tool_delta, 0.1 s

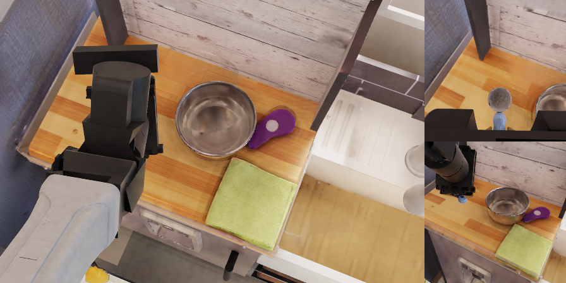R -107 700 257, -4 73 69, 100 2 4, 18. Camera 769, 0 95 32, 100 0 0

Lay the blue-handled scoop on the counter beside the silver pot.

R490506531493501505482
